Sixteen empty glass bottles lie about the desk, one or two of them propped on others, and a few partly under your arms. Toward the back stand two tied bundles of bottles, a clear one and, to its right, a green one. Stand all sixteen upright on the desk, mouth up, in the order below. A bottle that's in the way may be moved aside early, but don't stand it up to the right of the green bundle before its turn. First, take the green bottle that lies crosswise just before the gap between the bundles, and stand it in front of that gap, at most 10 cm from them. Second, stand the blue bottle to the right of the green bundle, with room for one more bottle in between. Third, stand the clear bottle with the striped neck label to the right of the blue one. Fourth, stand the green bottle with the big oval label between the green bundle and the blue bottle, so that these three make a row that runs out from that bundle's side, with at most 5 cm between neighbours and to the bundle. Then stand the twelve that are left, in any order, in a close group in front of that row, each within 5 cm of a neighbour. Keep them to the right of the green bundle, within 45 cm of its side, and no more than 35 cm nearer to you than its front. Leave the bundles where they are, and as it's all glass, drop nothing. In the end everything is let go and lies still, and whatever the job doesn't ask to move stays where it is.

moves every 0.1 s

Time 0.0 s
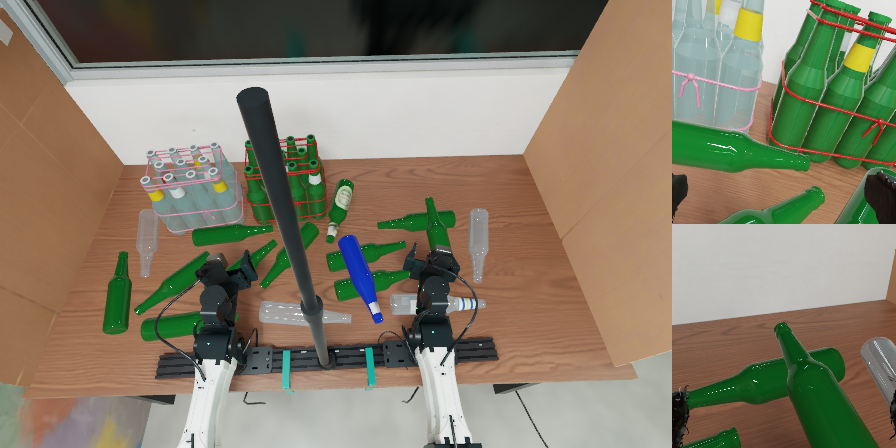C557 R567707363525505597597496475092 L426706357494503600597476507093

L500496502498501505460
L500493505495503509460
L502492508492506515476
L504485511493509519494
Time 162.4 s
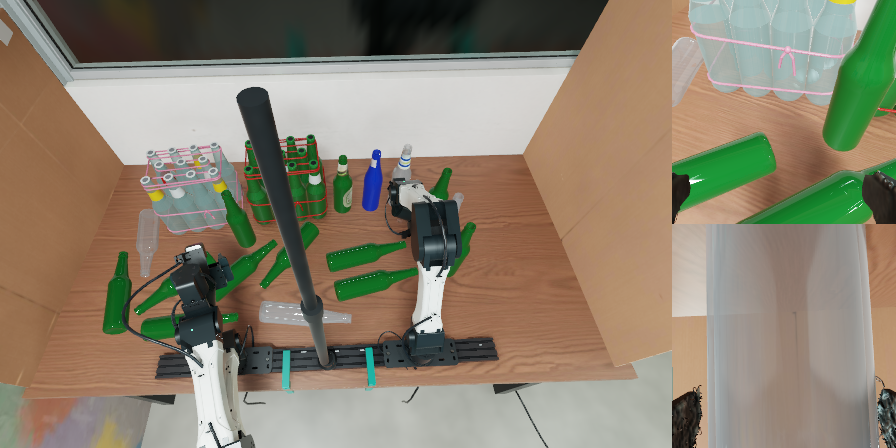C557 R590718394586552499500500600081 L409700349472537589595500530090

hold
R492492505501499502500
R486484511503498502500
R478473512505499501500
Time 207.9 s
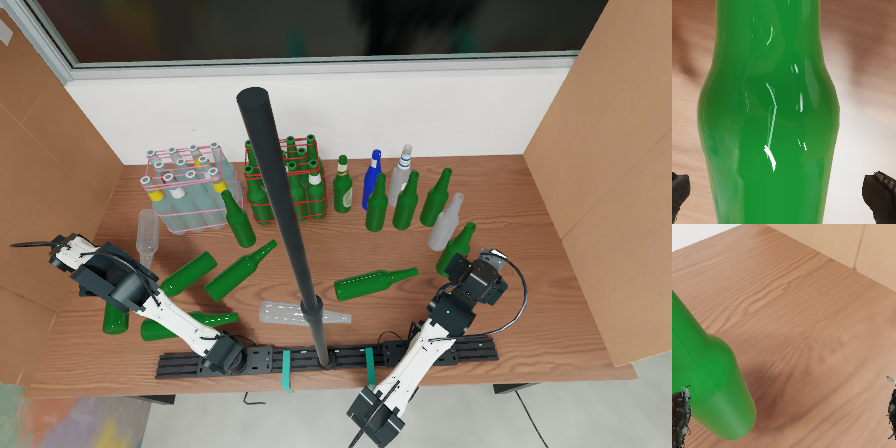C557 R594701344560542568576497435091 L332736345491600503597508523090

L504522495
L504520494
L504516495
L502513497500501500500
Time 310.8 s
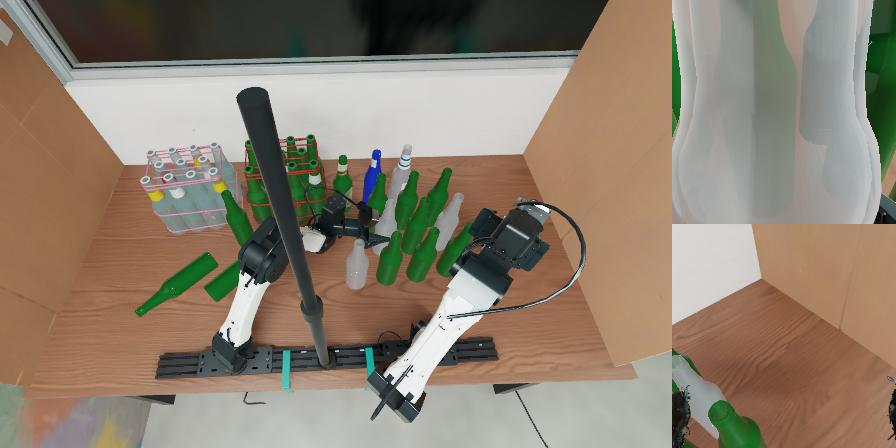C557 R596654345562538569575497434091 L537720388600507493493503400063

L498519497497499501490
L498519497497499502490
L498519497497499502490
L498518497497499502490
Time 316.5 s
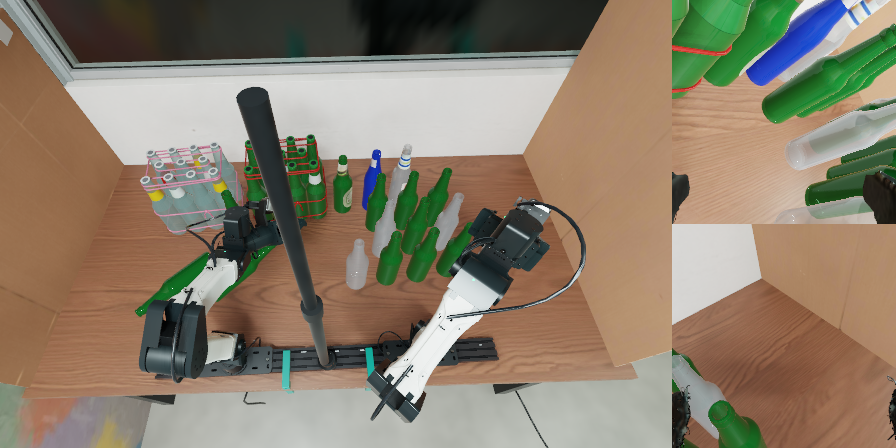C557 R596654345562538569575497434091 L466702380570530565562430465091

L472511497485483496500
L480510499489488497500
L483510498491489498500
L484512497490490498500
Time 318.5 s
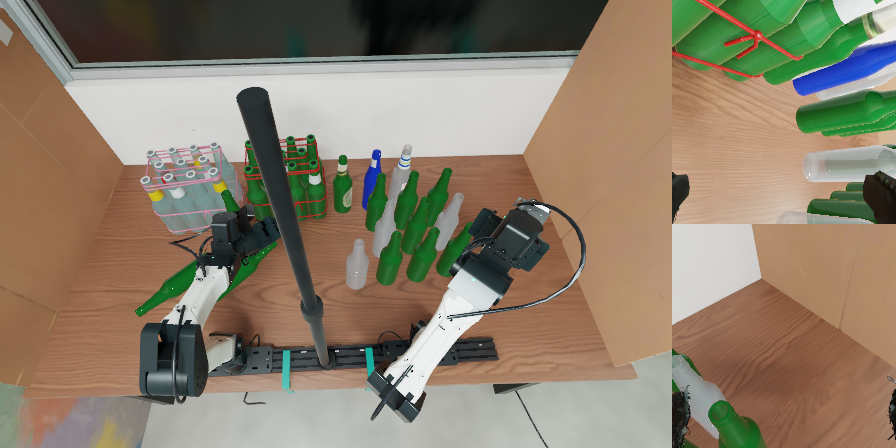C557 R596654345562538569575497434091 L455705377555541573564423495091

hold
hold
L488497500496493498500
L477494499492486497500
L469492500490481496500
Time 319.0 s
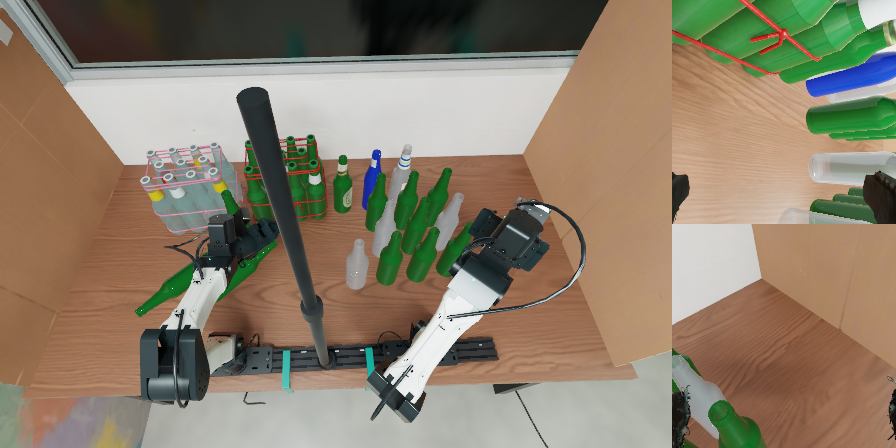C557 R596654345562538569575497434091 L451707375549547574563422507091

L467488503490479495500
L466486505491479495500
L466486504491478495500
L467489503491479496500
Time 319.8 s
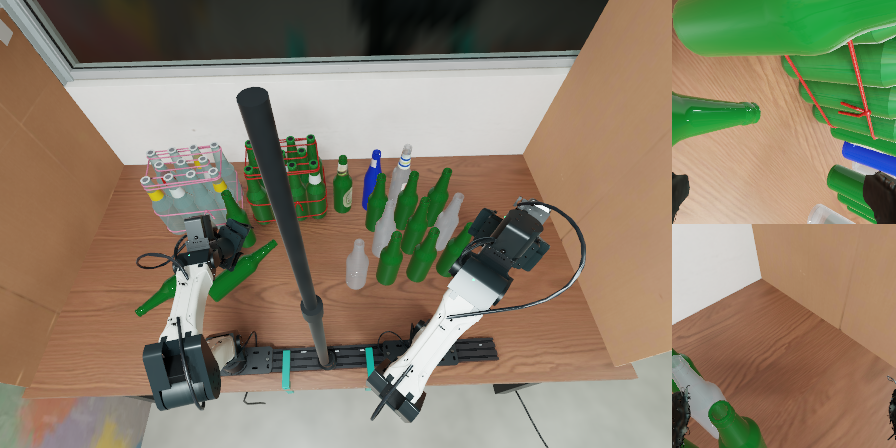C557 R596654345562538569575497434091 L431708370521567571540428557091

L467501503487479496500
L466498502488479497500
L465496502489478497500
L464496501489478498500
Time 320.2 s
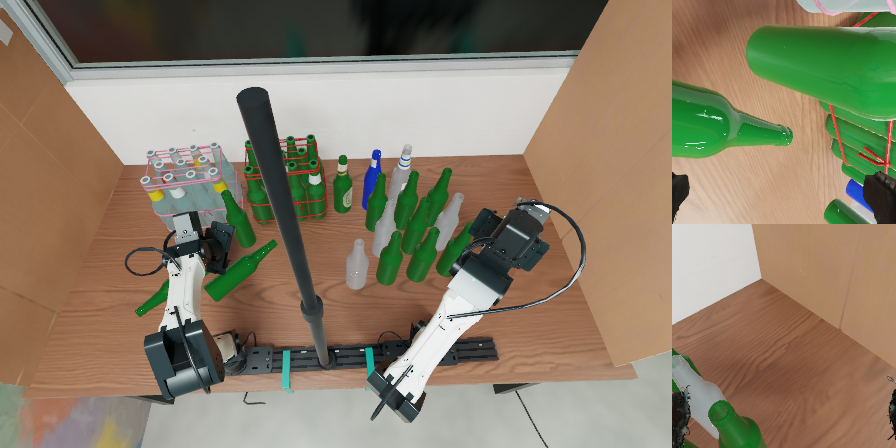C557 R596654345562538569575497434091 L422710368510578562522438575091

L463496501489478498500
L463497501489478498500
L463498500489478498500
L463498499489477498500
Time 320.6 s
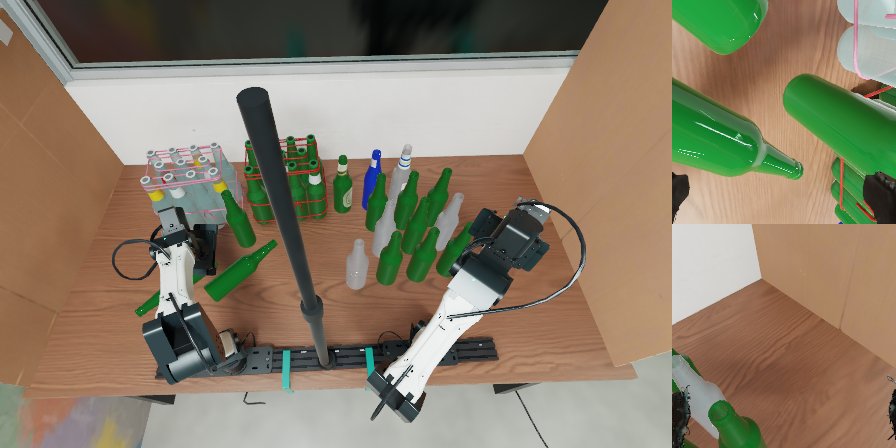C557 R596654345562538569575497434091 L412711366500587550501450587091

L463498499488477498500
L463498499488477498500
L462499498488477498500
L462500497489477498500
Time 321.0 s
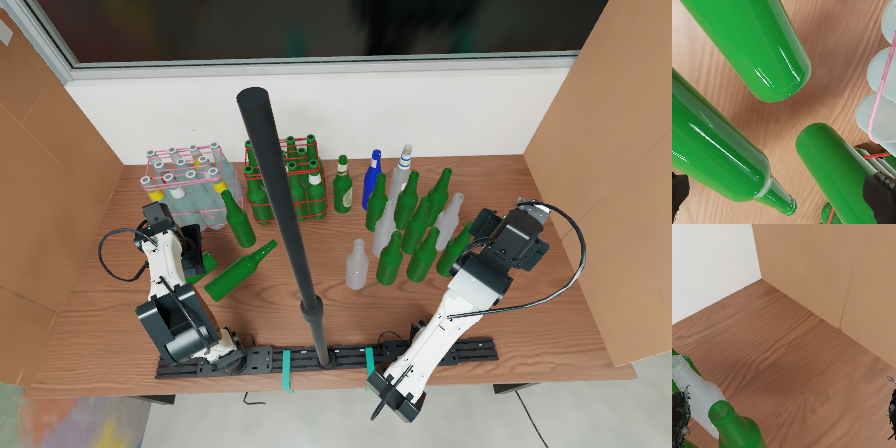C557 R596654345562538569575497434091 L403711364494593537480463591091

L461500497489477499500
L462501496488477499500
L463502496488478499500
L473501499492484500500
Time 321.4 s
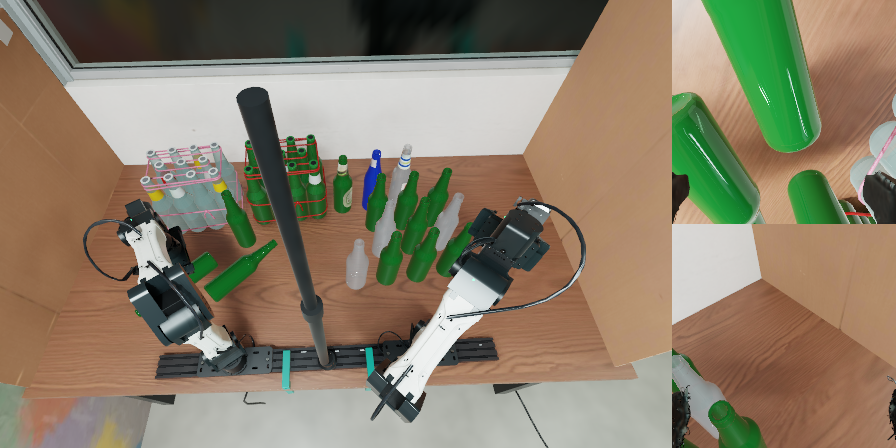C557 R596654345562538569575497434091 L391712361491598520456478587091

L476502498492486500500
L478502497492486499500
L477504497492486499500
L483503500494490500500
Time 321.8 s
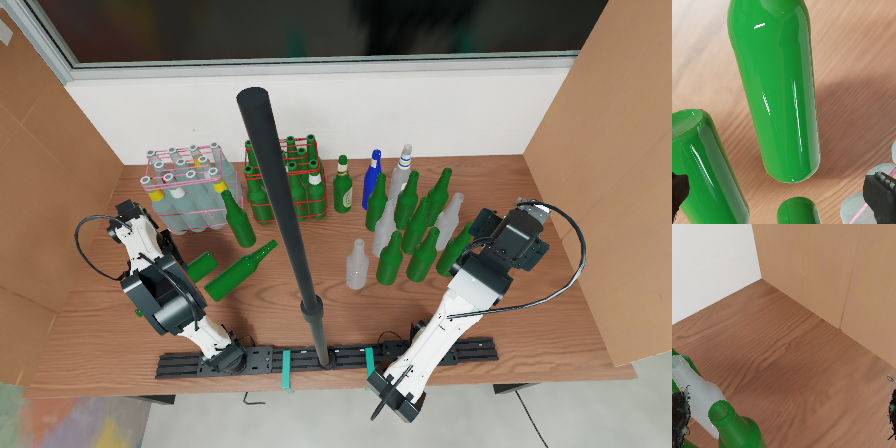C557 R596654345562538569575497434091 L386714359492599510444487582091

L485502500495492501500
L486501501495492501500
L485502500495492500500
L486502500495492500500
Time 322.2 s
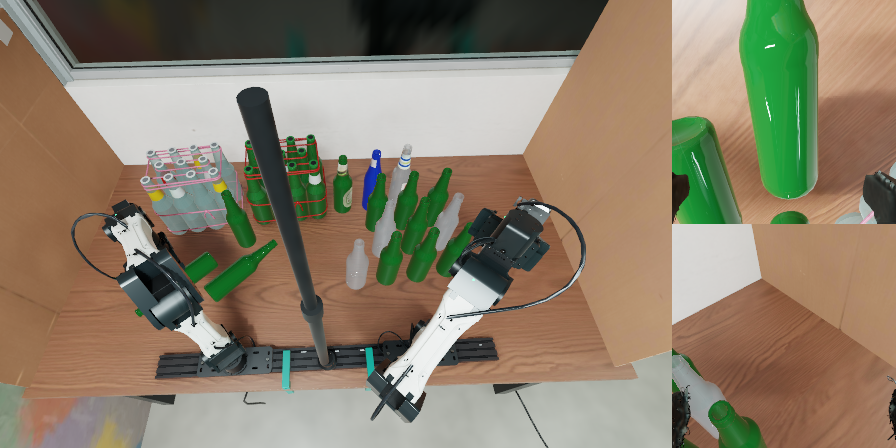C557 R596654345562538569575497434091 L383714358493600504438492578091

L486502500495493500500
L486502501496493500500
L487502502496494501500
L490501502497496501500
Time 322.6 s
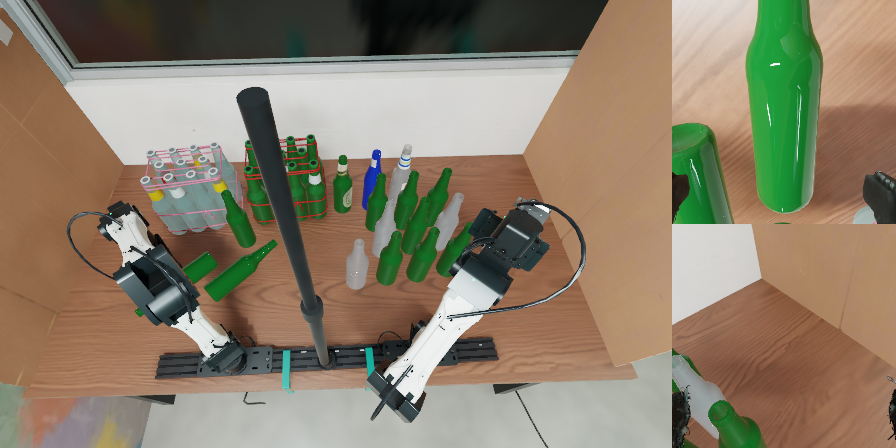C557 R596654345562538569575497434091 L381715357494600500433496574091

L493501503498498501500
L493500504
L494500504
L494500504
L494500504
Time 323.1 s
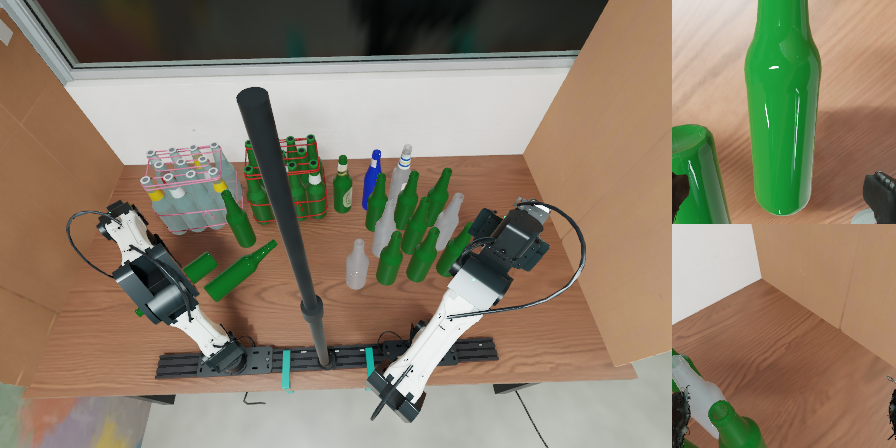C557 R596654345562538569575497434091 L380715357493600499433496574091

L495501503
L497501502
hold
hold
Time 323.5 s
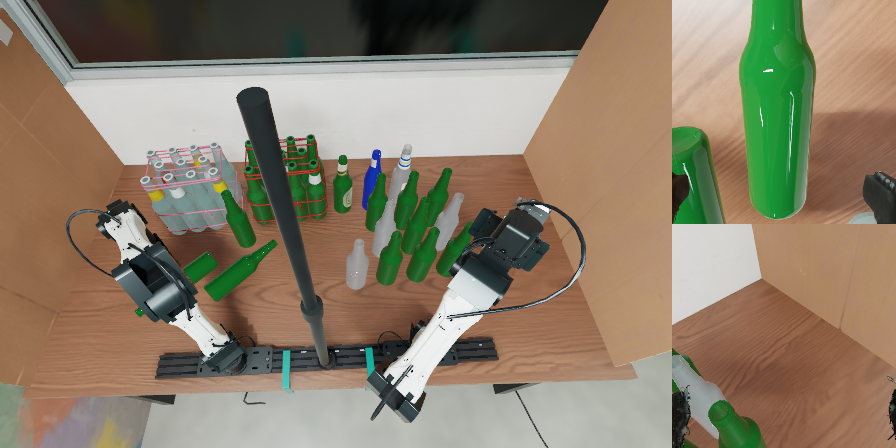C557 R596654345562538569575497434091 L379715358493600498432497573091

hold
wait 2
L502514497499500499500
L504529494498499498500
L506534491497499497500
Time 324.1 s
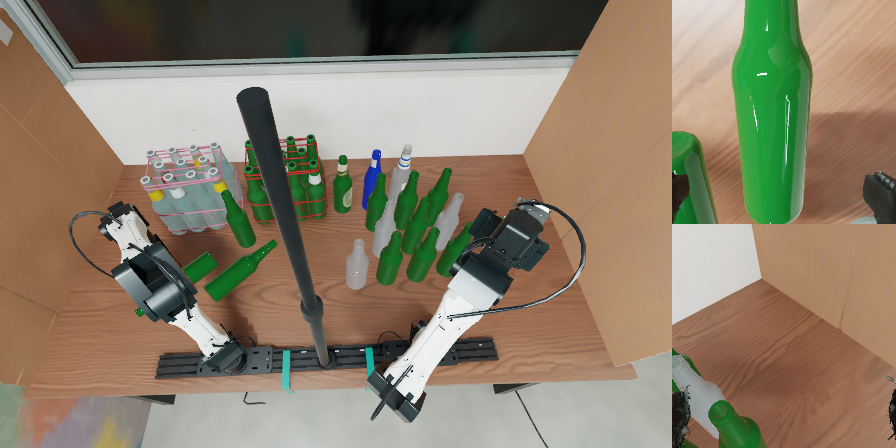C557 R596654345562538569575497434091 L379719358493600498432496573091

L508539489496499496500
L506540492498499498500
L506541493498500498500
L507539492497500497500
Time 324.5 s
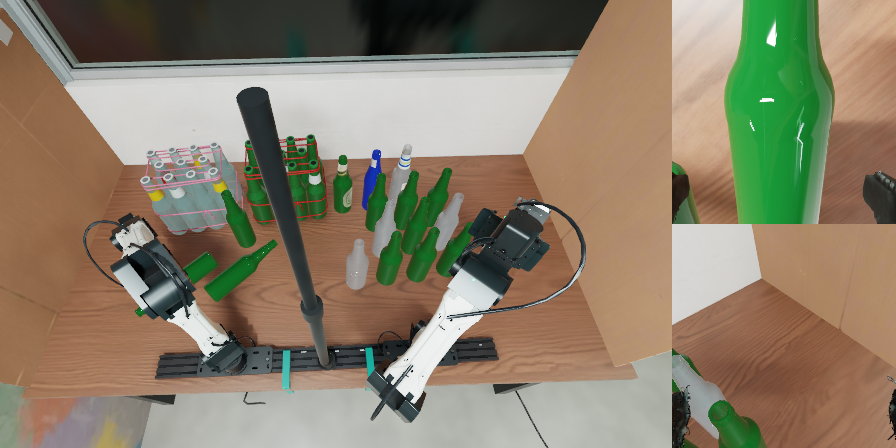C557 R596654345562538569575497434091 L379729357493600498431497573091

L507532492497500497500
L507527493
L506523493
L506520493
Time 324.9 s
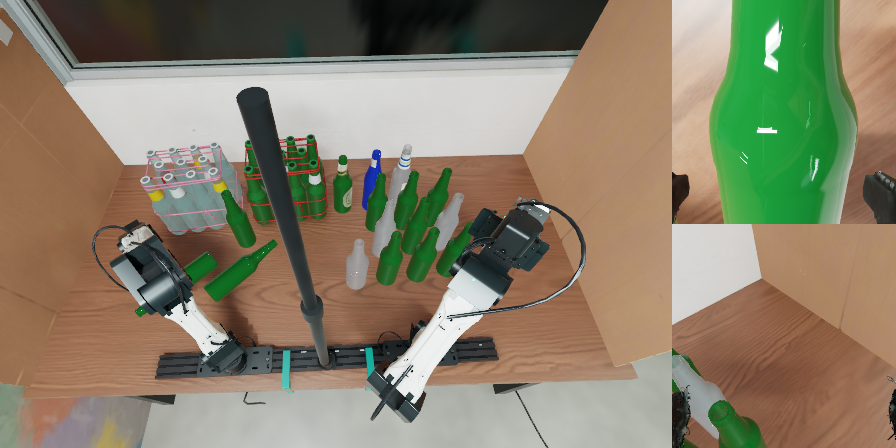C557 R596654345562538569575497434091 L379738357494600496431498573091

L506518493
L506515494
L504513496500500499500
L502510498500500500500
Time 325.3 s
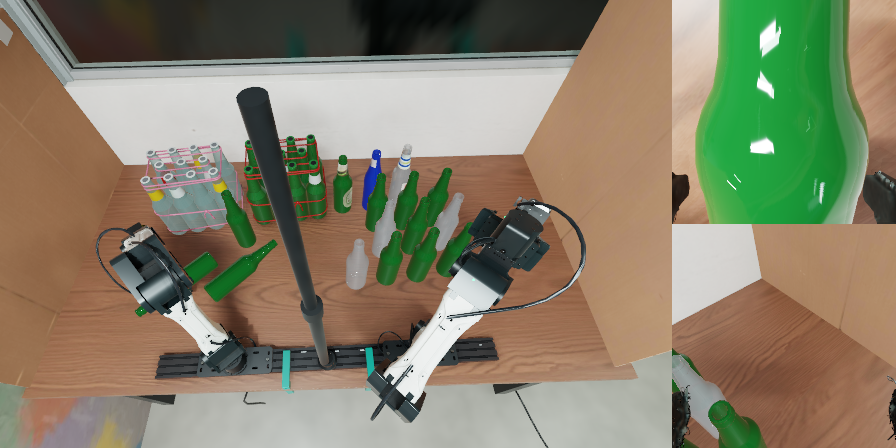C557 R596654345562538569575497434091 L379741357494600497431498573091

L501509500501500500500
L501509500
L503508499
L504507497
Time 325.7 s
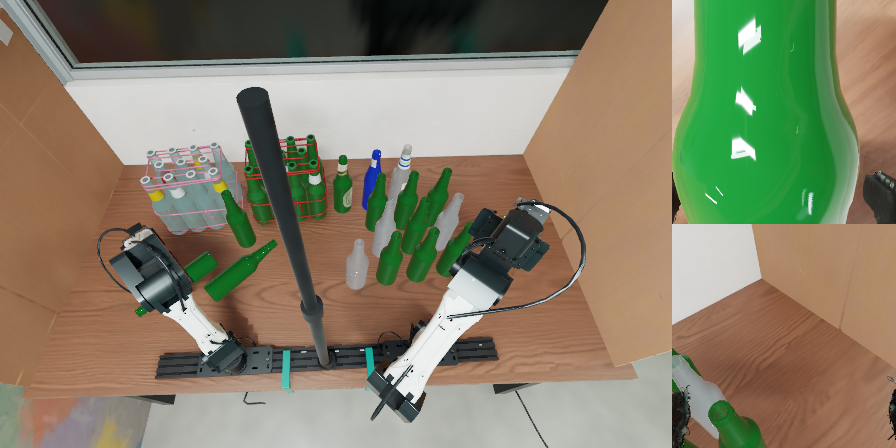C557 R596654345562538569575497434091 L378742358493600498431497573091

L504505498
L504505498
L504505498
L504505497
L505505496
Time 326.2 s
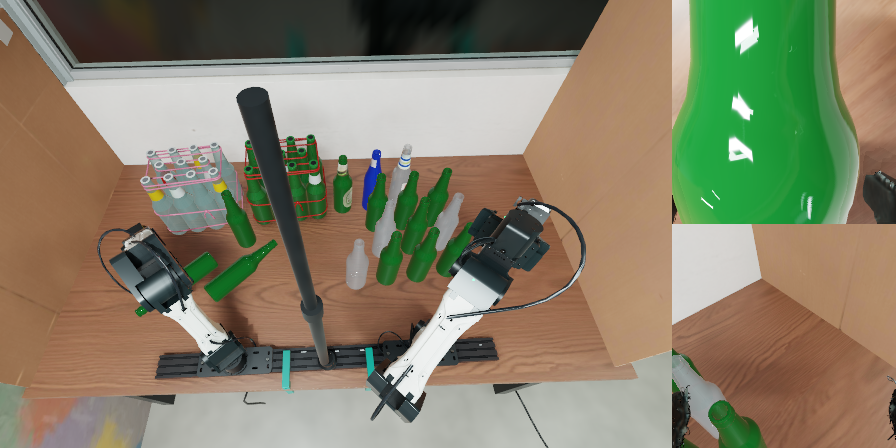C557 R596654345562538569575497434091 L379742358493600498431497572091

L504504497
L502502499
hold
hold
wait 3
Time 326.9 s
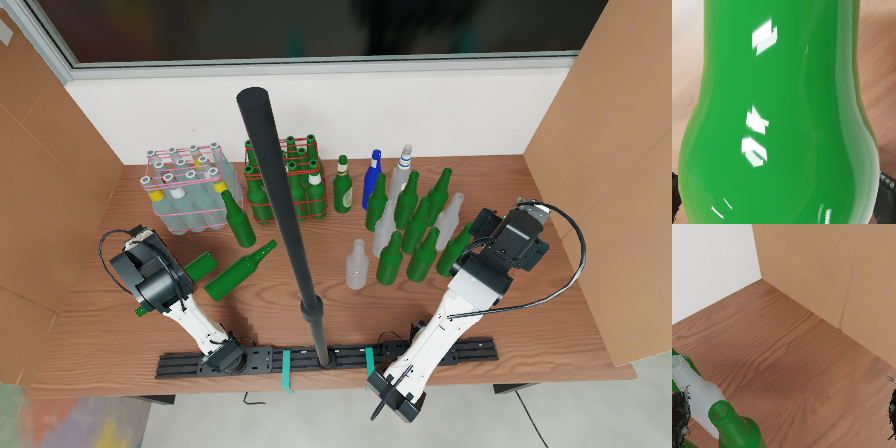C557 R596654345562538569575497434091 L379743357493600497431497572091

L501500500500501500460
L500500500500501501460
L500500500500500501460
L501500500500500500460
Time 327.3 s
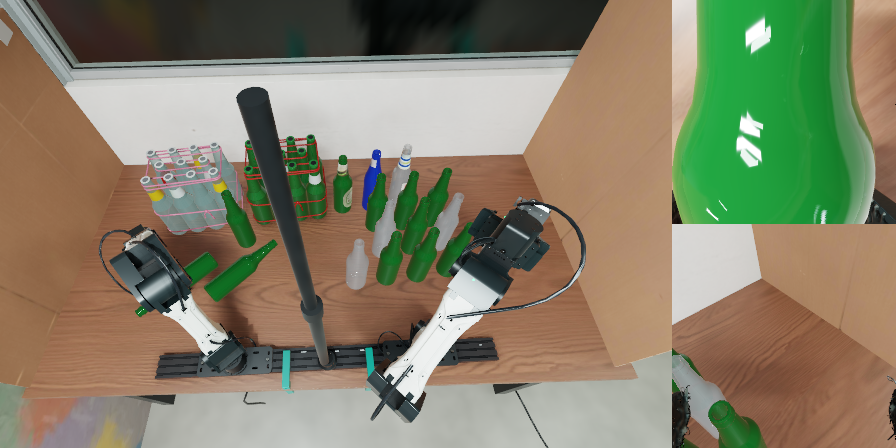C557 R596654345562538569575497434091 L379743357493600497431497572063

L501500500500500500460
L501500500500500500460
L501493500
L501485500
L500476501
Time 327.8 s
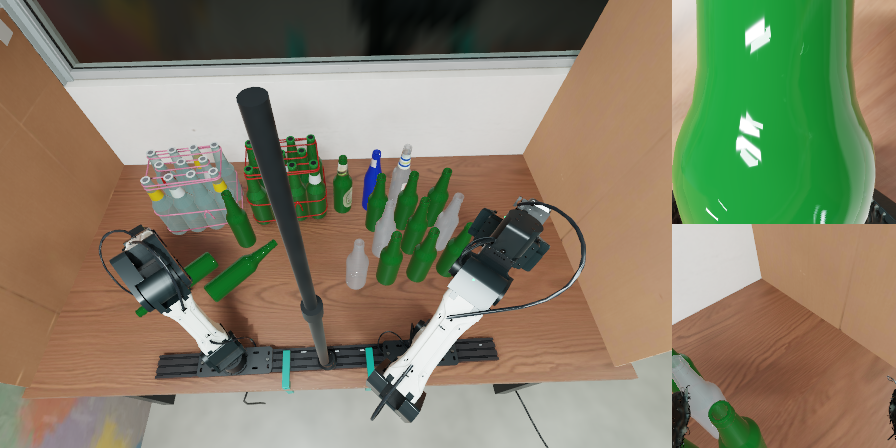C557 R596654345562538569575497434091 L379743357493600497431498572063

L498468502
L494458510505501505490
L492448517509503508490
L498444519511507510490
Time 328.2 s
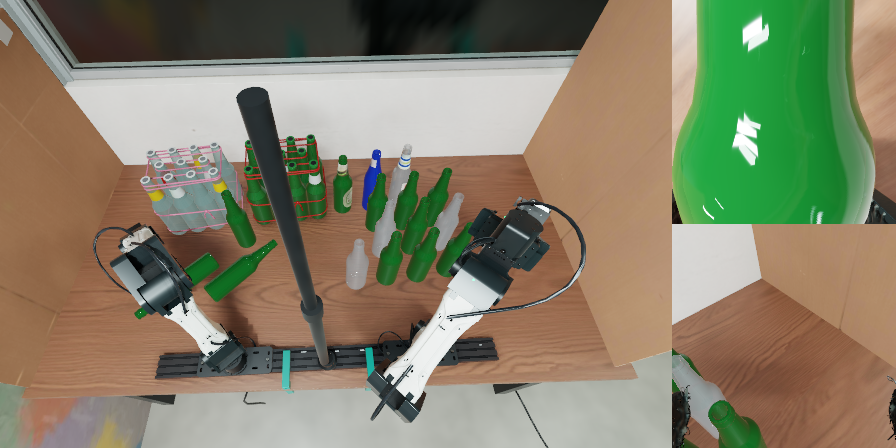C557 R596654345562538569575497434091 L382737354497600493431503573063

L504445520512510512490
L504458518510509510490
L499469513507505508490
L495479507504502505490
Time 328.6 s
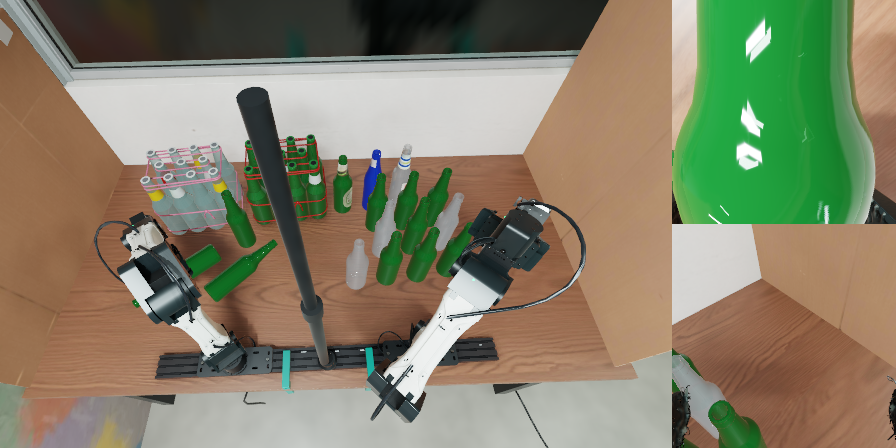C557 R596654345562538569575497434091 L385729357491600500437495577063

L494481506504502505490
L494481507504502505490
L494481507504502505490
L493482507504501505490
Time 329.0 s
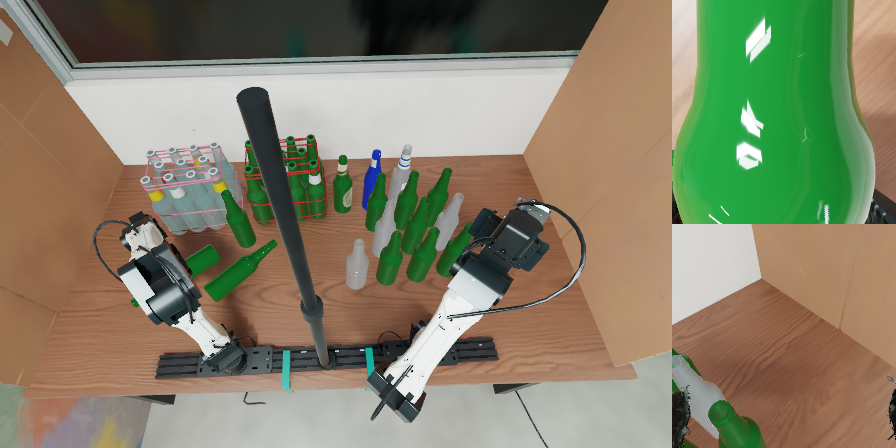C557 R596654345562538569575497434091 L384728357490599500437493578063

L494485506504501504490
L496492503502500502490
L499498501
hold
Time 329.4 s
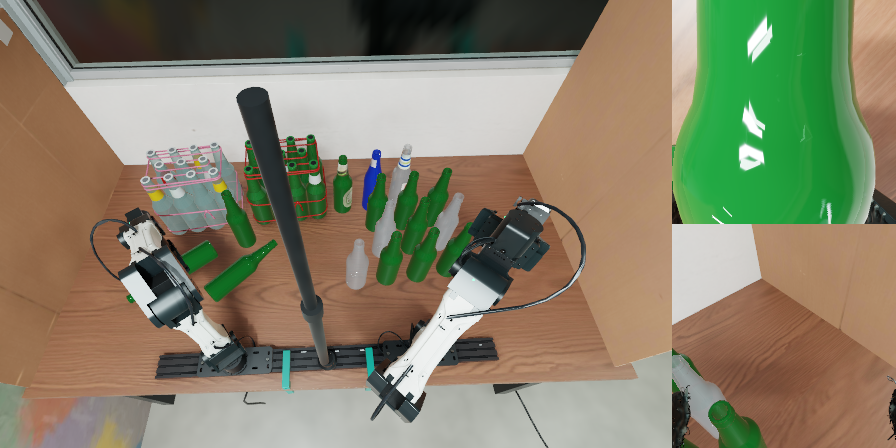C557 R596654345562538569575497434091 L383725359487599503438489578063

hold
L509495504503505503490
L519490507505510506490
L530485509508516509490
L534487508509518510490
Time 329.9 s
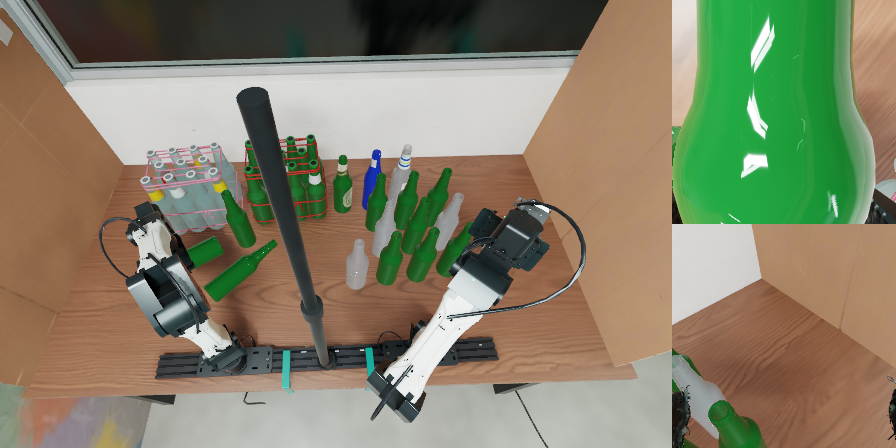C557 R596654345562538569575497434091 L389719362480597513449478583063

L535490505508519510490
L534492504507519511490
L533492504507519511490
L532492505507519512490
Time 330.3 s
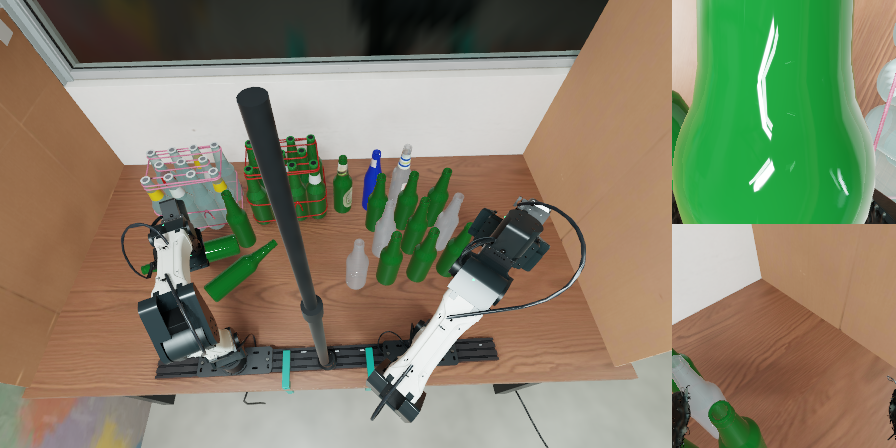C557 R596654345562538569575497434091 L402713365473591530472463589063

L532493505507518512490
L531493505508518512490
L530494505508517513490
L529494505508517513490
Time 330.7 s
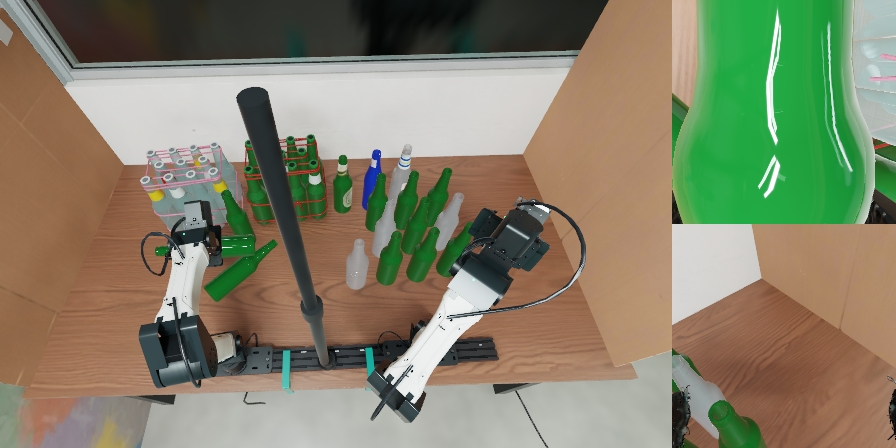C557 R596654345562538569575497434091 L414708367470583547498450587063

L529494505508517514490
L528494505509516514490
L528494505509516514490
L528494505509516515490
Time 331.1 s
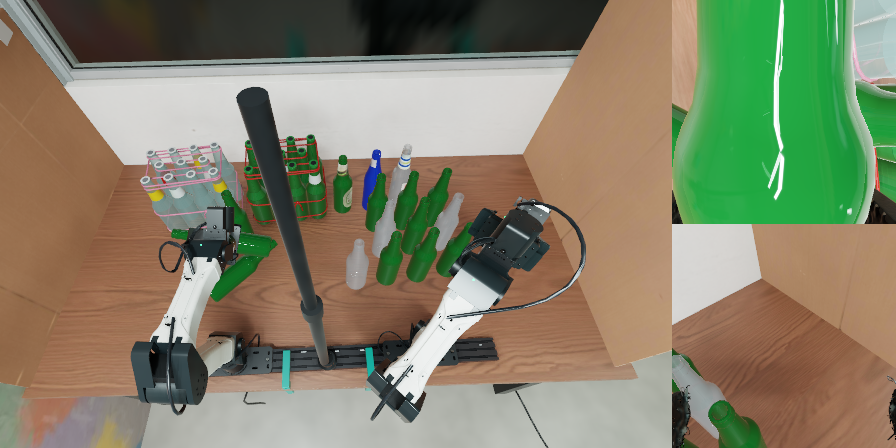C557 R596654345562538569575497434091 L425703369472572563523441577063

L528495506510516515490
L528495506510515516490
L528496506510515516490
L528496507510515516490
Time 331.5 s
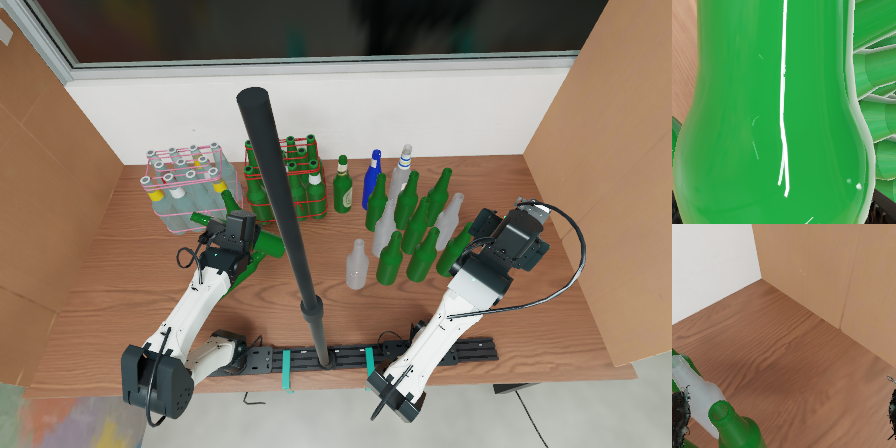C557 R596654345562538569575497434091 L437700372479559578546435561063

L528498509510515517490
L529499510510515518490
L530501511510514518490
L531504512509514518490
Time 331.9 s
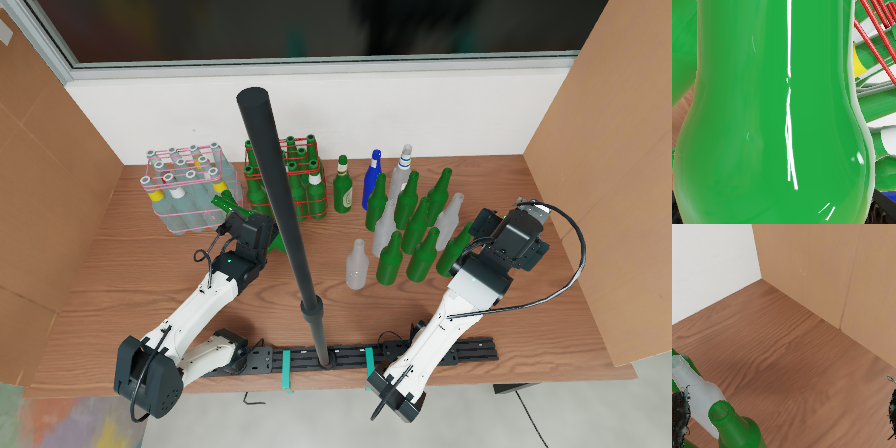C557 R596654345562538569575497434091 L448696375487545588562434542063

L531508514508514519490
L531511515507514519490
L532513516507514519490
L533514516507514518490
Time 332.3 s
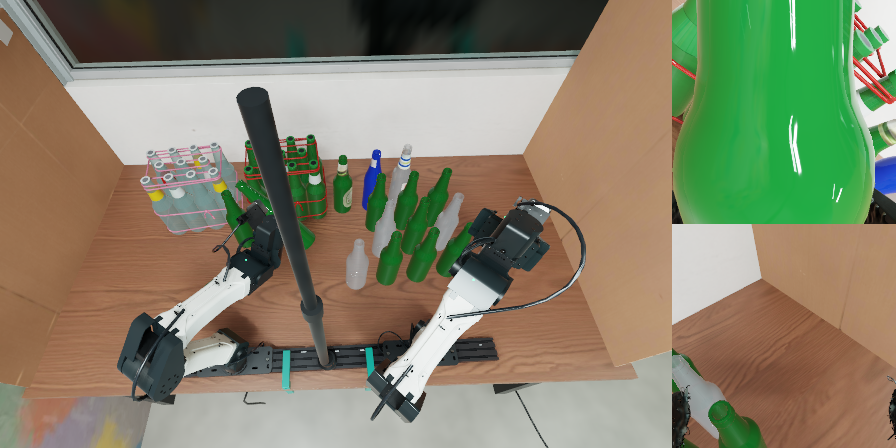C557 R596654345562538569575497434091 L461694382499530595578440520063

L534516516507514518490
L534517516507515518490
L536518516507515518490
L538519515507516518490
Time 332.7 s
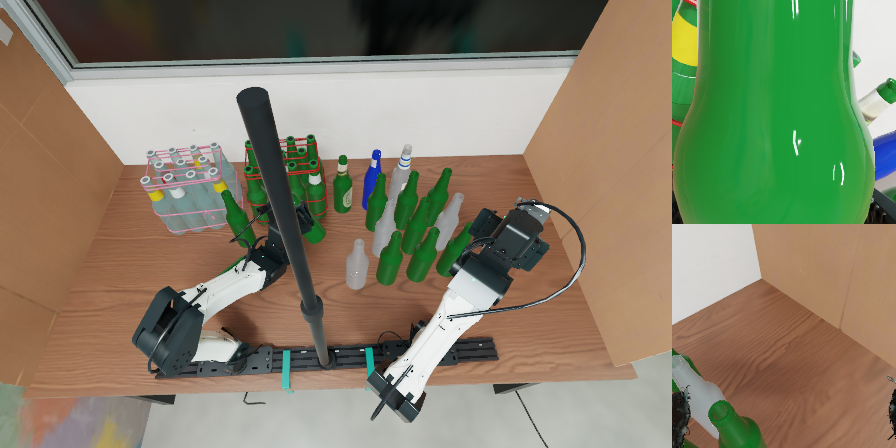C557 R596654345562538569575497434091 L470694388508520598586449504063

L540519515508517517490
L541515516509517516490
L542514516510517516490
L545511516511518515490
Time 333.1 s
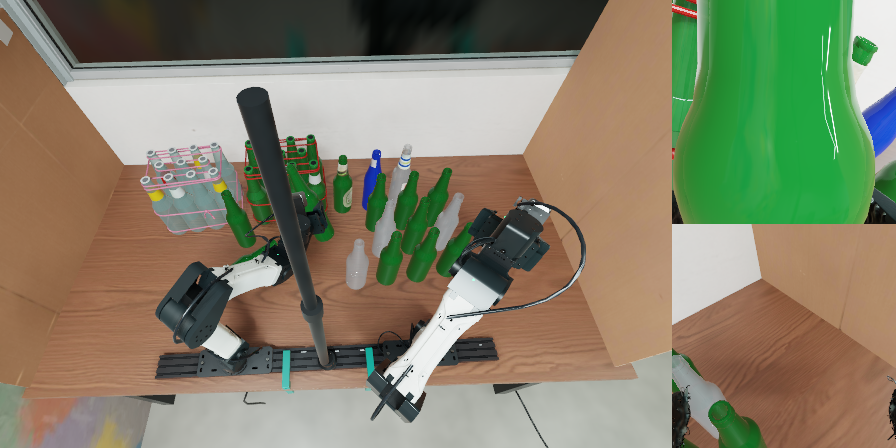C557 R596654345562538569575497434091 L482700395521513597592465484063

L547507517513518514490
L548505517514518513490
L547509516515518513490
L546513514515518513490
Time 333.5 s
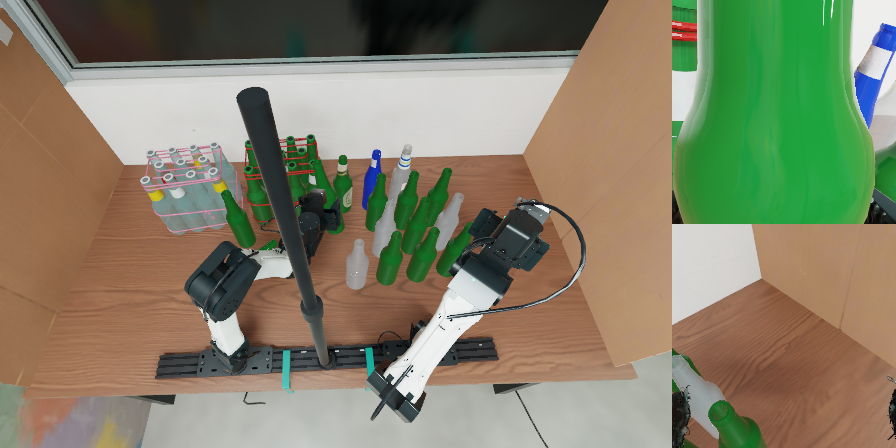C557 R596654345562538569575497434091 L492701402534504594592477468063

L544518513514518513490
L543521511514518513490
L537527508513516511490
L530530505511513508490
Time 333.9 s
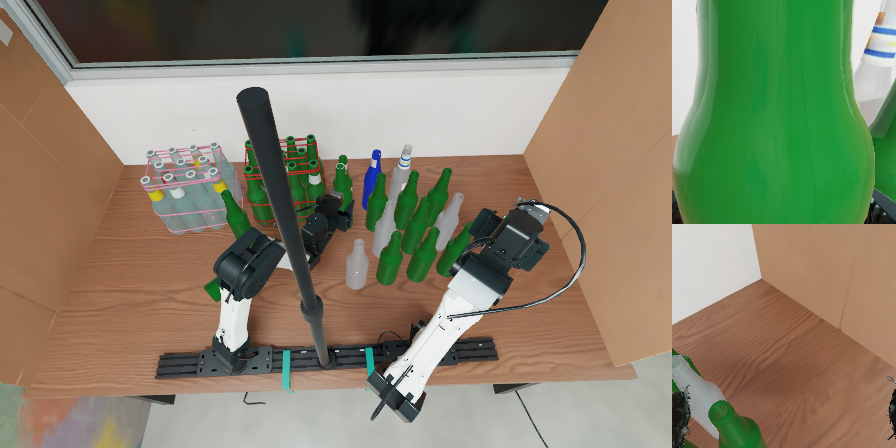C557 R596654345562538569575497434091 L504709408548496587587495452063

L521525502507510506490
L513523499504507504490
L509516498504505501490
L507515498503504499490
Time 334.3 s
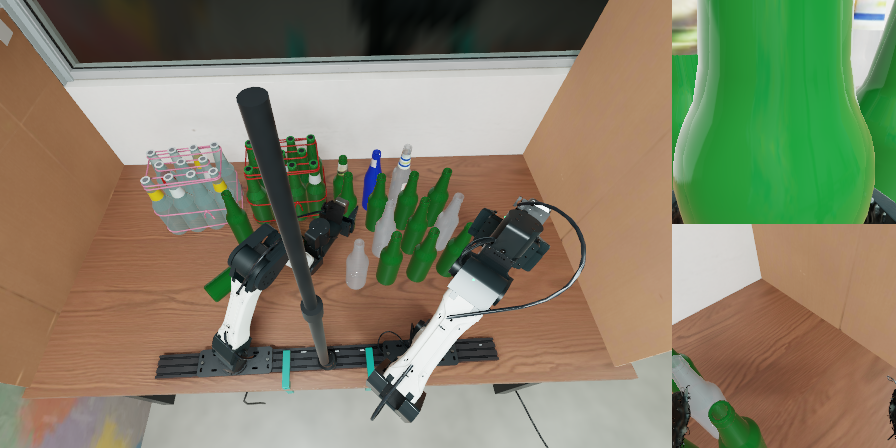C557 R596654345562538569575497434091 L507716409553496585585500447063

L506516498502503500490
L505515498501503500490
L505512498502503499490
L505510498502503499490
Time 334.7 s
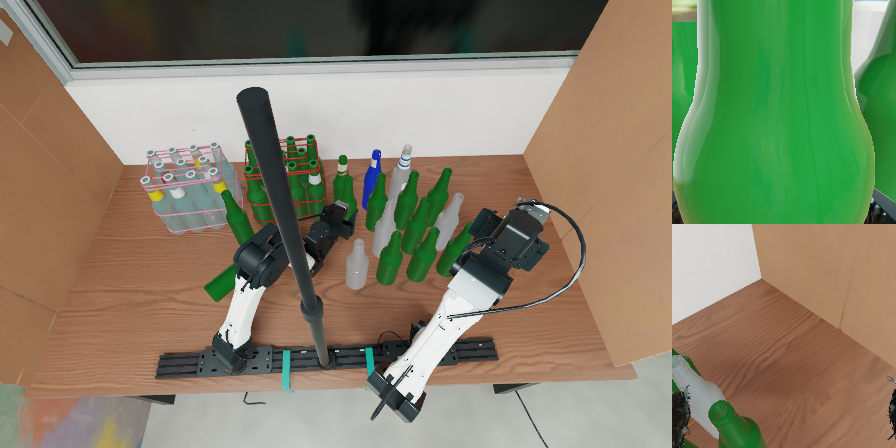C557 R596654345562538569575497434091 L507721409553496585585501447063

L504511498502503499490
L504511499502503499490
L504510499502502499490
L505509498
